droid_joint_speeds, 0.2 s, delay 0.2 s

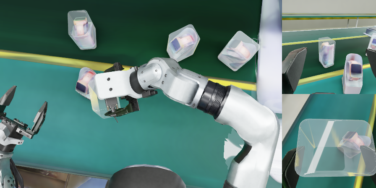R joints -116 -36 79 9 75 29 47, 245 118 216, -20 73 -65, 97 25 -1, 73. L joints 35 60 32 -8 -74 -18 -45, 235 301 203, 91 -42 6, -42 -91 1, 80. Camera 152 7 874, 15 5 -99, 5 -100 -4

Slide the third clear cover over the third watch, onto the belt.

[0.11, 0.18, -0.29, -0.05, 0.53, 0.29, -1.16, 0.27, 0.00, 0.00, 0.00, 0.00, 0.00, 0.00, 0.00, 0.00]
